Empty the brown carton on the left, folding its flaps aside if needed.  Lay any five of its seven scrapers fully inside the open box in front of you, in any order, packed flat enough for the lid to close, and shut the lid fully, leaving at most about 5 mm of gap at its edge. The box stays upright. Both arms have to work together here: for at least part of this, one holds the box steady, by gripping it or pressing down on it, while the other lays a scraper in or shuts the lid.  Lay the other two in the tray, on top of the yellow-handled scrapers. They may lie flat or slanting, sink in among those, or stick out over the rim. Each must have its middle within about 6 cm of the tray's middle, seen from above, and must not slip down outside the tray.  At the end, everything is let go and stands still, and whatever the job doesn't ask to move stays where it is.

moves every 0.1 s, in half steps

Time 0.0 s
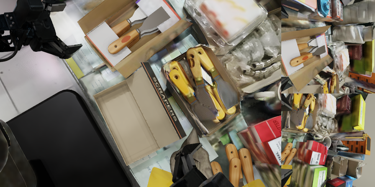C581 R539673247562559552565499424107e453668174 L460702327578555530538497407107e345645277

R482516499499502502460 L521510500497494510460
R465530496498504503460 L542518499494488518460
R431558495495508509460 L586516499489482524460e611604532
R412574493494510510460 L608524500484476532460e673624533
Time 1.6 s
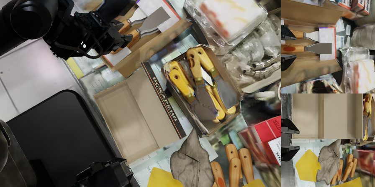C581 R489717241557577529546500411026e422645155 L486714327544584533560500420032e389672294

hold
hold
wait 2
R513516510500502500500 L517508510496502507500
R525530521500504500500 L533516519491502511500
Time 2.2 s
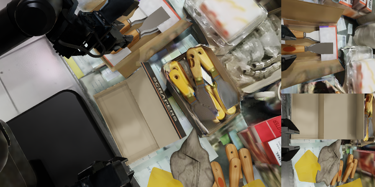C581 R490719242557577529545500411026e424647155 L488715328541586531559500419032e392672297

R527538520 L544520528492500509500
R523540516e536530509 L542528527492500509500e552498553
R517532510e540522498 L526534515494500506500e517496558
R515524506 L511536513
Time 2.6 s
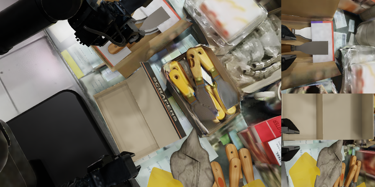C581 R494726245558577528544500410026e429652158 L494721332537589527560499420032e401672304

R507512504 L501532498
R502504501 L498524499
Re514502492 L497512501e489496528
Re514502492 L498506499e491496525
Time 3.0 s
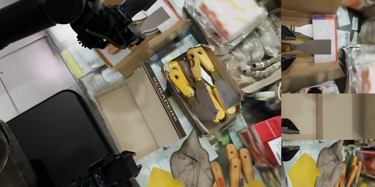C581 R494727245558577528544500410026e430653158 L494725332537589526560499420032e399672308

hold
hold
hold
hold
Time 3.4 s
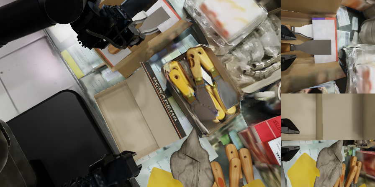C581 R494727245558577529544500410026e431653158 L494725332537589526559500419032e399671309

R500500500500502500473 L500500500500500500468
R500500500500502500473 L500500500500500500468
R499500502502500501484 L500500500500500500479
L499500502500500500479
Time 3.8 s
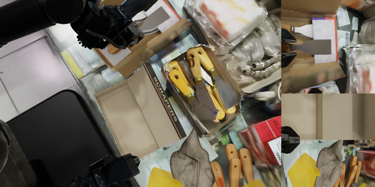C581 R494727245558577528544500410002e431653158 L494725332537589526559500419021e398671309

L499500502500500500479
hold
L500478500505500496490
R501502498 L500454500507500492490
L496426486509516489490
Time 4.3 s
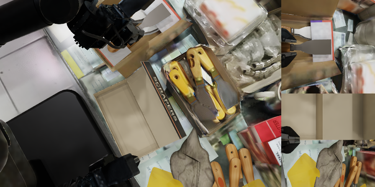C581 R494727246558576529544501410002e431653157 L494719331540587528557500418021e397671310

L493408473511532488490e462484554
Re518502492 L488404461513544489490e463476580
Re520502489 L486412453514554492490
L486424444515560495490
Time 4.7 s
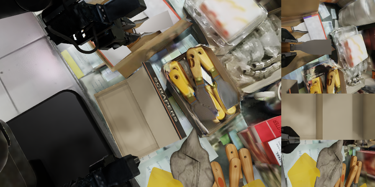C581 R494727245558576529544501410002e433654156 L492702322553582519528504404021e391667322

L487434439515560495490
L487452430513560494490e497452593
L486464425515562495490e503444599
L480482422518562497490
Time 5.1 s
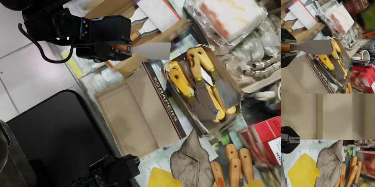C581 R494727246558576529544501410002e434654156 L489693308561579502486513402021e392658338

L483492417516562496490
Re515502495 L485506413515562497490e538450563
Re516502493 L486516416516560500490e554450559
L496534424518560501490
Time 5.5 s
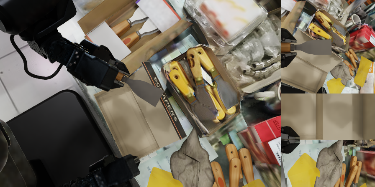C581 R494727246558576529544501410002e435654155 L486694293560579487451522415021e398651348

L502544428517558503490
L509564440521552508490
L520576449524548507490
L521574459522540506490
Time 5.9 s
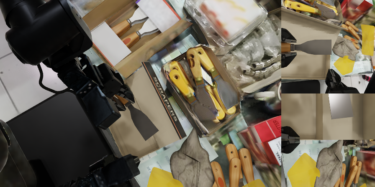C581 R494727246558576529544501410002e436654155 L489708279549584477422530446021e417645351

L519568467519534507490
L516548477514524504490
L512532486511516502490
L506514494504508500490
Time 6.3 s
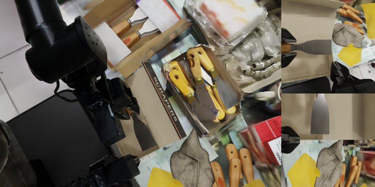C581 R494727246558576529544501410002e436654155 L492717275543587477414532461021e428643348

L502504497
hold
hold
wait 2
L500520496
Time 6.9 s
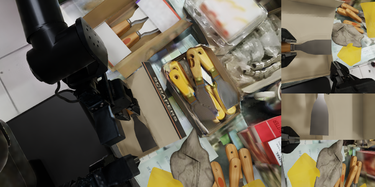C581 R494727246558576529544501410002e436654155 L492717275543587477414532462021e429643348

L498542492
L493556492
L494556494497502501490
L497550498
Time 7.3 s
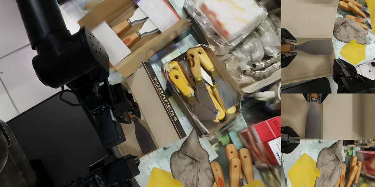C581 R494727246558576529544501410002e436654155 L492728274544587476414533462021e428645346

L495544501497500501490
L496532500497500498490
L497522498497500498490
L496514502
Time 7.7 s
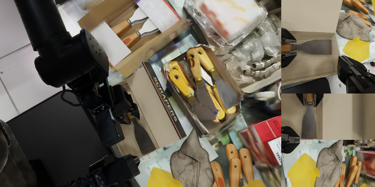C581 R494727246558576529544501410002e436654155 L492733274544586474414533461021e426647346

L499506502
hold
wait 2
L498500499500500500514
L500500500500500500506
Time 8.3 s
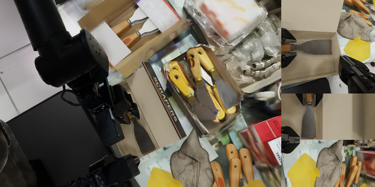C581 R494727246558576529544501410002e436654155 L492734274544586474414533461025e426647346

L500500500500500500505
hold
hold
hold
L496472502
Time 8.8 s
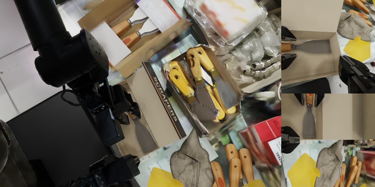C581 R494727246558576529544501410002e436654155 L491733274544586474414533461028e425647346

L491446504
L491420527495482501500
L490410550491464504500
L494426566489448503500
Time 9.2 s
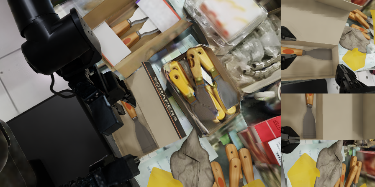C581 R494727246558576529544501410002e436654155 L489719281546586479421529446028e419645350

L496444567486442504500
L494466570485438505500
L499474571484436504500
L497488570484436504500
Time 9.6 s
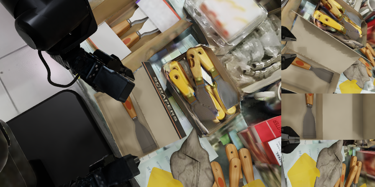C581 R494727246558576529544501410002e436654155 L488711295551586492451521415028e404652346

L498498572485434505500
L499508566485434505500
L502514565484434504500
L503520566482434503500
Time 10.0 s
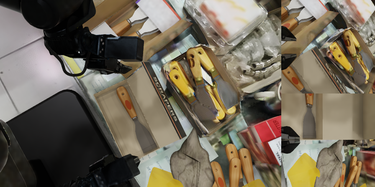C581 R494727246558576529544501410002e436654155 L489712309549587507495511401028e395660337

L504522569483434502500e471518467
L504522569484436500500e474516469
L503524571485436498500
L503522559486444496500
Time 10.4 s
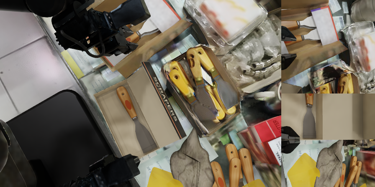C581 R494727246558576529544501410002e436654155 L491715322545588518535501406028e391663330

L501520551488452497500
L502514536492466498500
L502510524495476497500
L501506510498488499500
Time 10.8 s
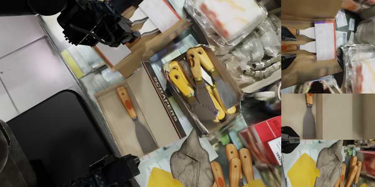C581 R494727246558576529544501410002e436654155 L491718330541588524558495419028e389666325

hold
hold
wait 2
L511518504
L523536509497498501500
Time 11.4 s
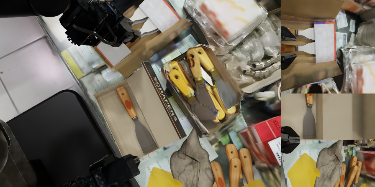C581 R494727246558576529544501410002e436654155 L492721331541588525559495420028e390666324

L519544504
L509544501
L502536497
L499528497
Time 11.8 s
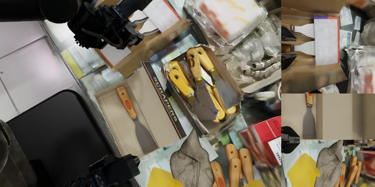C581 R494727246558576529544501410002e436654155 L494729332540588524560494420028e393667324

L501514498
L501504498
hold
hold
hold
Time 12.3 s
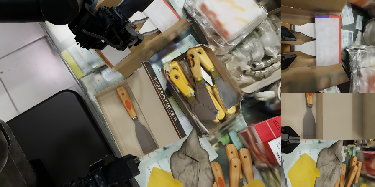C581 R494727246558576529544501410002e436654155 L494730332540588524560494420028e393667323

L503500499501500498472
L501500498500500500472
L499500497500500500479
L499500497500502500479
L500500500500500500479
L500486500
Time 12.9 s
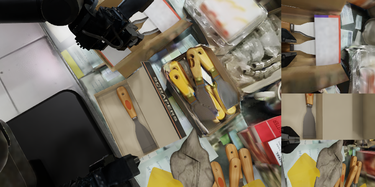C581 R494727246558576529544501410002e436654155 L494730332540588524560495420021e393667323

L500472500
L508454507
L515446513
L506440510
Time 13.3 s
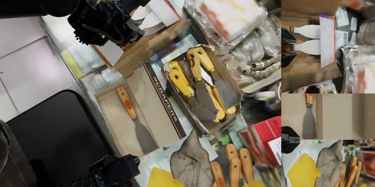C581 R494727246558576529544501410002e436654155 L495722332540589524560495420021e393666324

L491440499
L465448477
L446456466
L461442468498508499490
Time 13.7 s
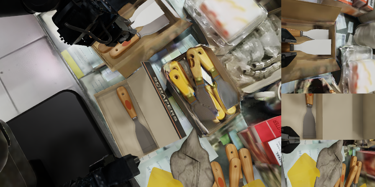C581 R494727246558576529544501410002e436654155 L488711328540588524559494420021e389666324

L482424478498514499490
L498420476500530496490e507486532
L498430460500544493490
L491446447499554495490
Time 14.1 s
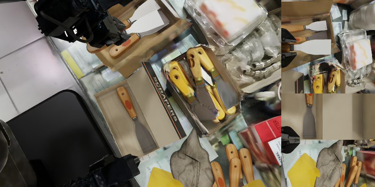C581 R494727246558576529544501410002e436654155 L486697319547588511538491408021e389663330

L486458436499560495490
L480472431500562496490e505460563
L475480428500562496490e508458562
L472492428499562497490
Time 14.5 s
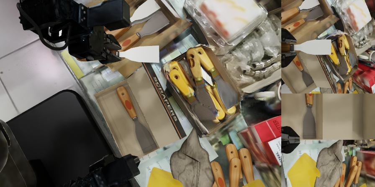C581 R494727246558576529544501410002e436654155 L482692304549586487494489401021e391656341

L473498427498562499490
L481510429499562502490e543484525
L487520430498564503490e556480530
L493538440501564510490
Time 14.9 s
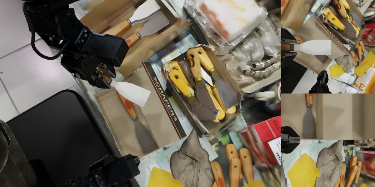C581 R494727246558576529544501410002e436654155 L478696290536587465452485414021e400653345

L499548442503564515490
L510562446505562519490
L514572455510562519490e635430529
L512568468512554516490e627434511
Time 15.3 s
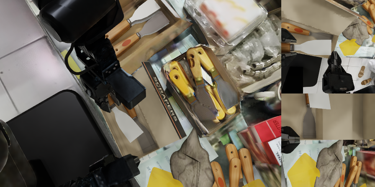C581 R494727246558576529544501410002e436654155 L479709278507590457422478441021e422645349

L512562479513546514490
L511544488510532510490
L508530491508522507490
L504514498503510502490
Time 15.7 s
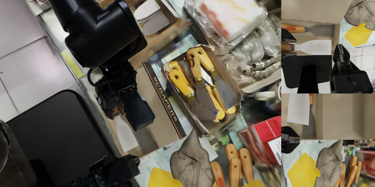C581 R494727246558576529544501410002e436654155 L481717275493592462413476457021e436638347

L500504500
hold
hold
L507522488503500502490
L513544473508500502490
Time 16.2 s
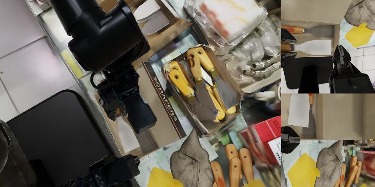C581 R494727246558576529544501410002e436654155 L482718275493593463413476457021e438638346

L509558468502500501490
L503562474492500498490
L499554490486500496490
L493542496482500494490
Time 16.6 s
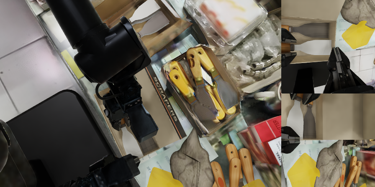C581 R494727246558576529544501410002e436654155 L485730269496591458412477459021e438643342

L493530508488498497490
L492522507491500499490
L497512501
L496506502
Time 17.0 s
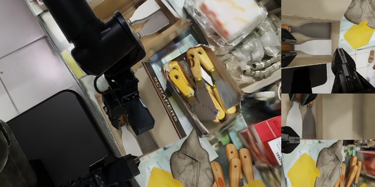C581 R494727246558576529544501410002e436654155 L484733270497588453411476461021e435644343

hold
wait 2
L497502501500500500514
L500502500500500500507
L500500500500498500505
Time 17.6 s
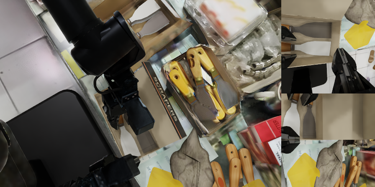C581 R494727246558576529544501410002e436654155 L484733270497588453411476460028e434644343

hold
hold
hold
L500472504
L499446509
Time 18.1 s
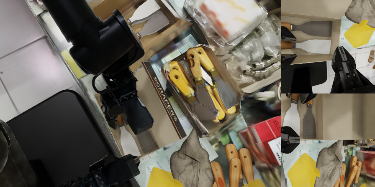C581 R494727246558576529544501410002e436654155 L483730270496588453412475460028e432644345

L510420536500482493500
L512410560500462488500
L511424578499446486500
L509442577500440484500
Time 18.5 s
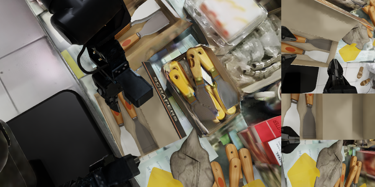C581 R494727246558576529544501410002e436654155 L485715282517588456425483436028e420641353

L504464581503436488500e389528505
L505474579504436489500e397530494
L502492580505434491500
L501502583506436494500
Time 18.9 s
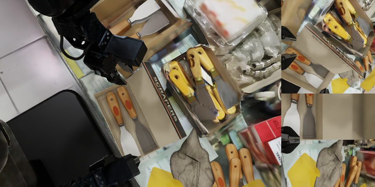C581 R494727246558576529544501410002e436654155 L487710299542587474461491408028e401646352

L498512584505436499500
L500518585507436500500
L498524584508436502500
L494524582510436503500e464532463
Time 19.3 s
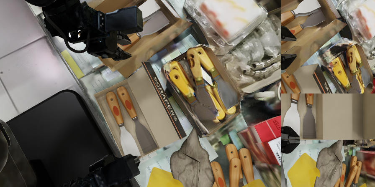C581 R494727246558576529544501410002e436654155 L488713318548588502506499400028e391649349

L494524579510436503500e471536458
L492524574505436503500
L491522568504444505500
L492520558504452505500
